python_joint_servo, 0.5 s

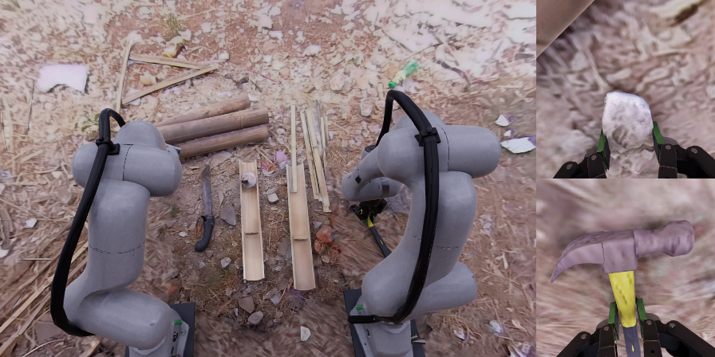R joints 3 23 -9 -147 -7 151 -13, 340 -411 16, -33 -9 -94, 27 -96 0, 25. L joints -21 40 22 -119 -33 154 48, 562 383 11, -1 0 -100, -35 -94 1, 50. Camera -157 2 1194, 52 -3 -85, -7 -100 -1
right.servo_j([0.051, 0.406, -0.152, -2.567, -0.124, 2.640, -0.234])
right.gripper.move(0.025)
left.servo_j([-0.364, 0.705, 0.378, -2.079, -0.574, 2.682, 0.839])
left.gripper.move(0.050)

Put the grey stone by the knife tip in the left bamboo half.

right.servo_j([0.062, 0.200, -0.166, -2.608, -0.146, 2.474, -0.220])
right.gripper.move(0.000)
left.servo_j([-0.409, 0.624, 0.430, -2.114, -0.529, 2.635, 0.805])
left.gripper.move(0.010)
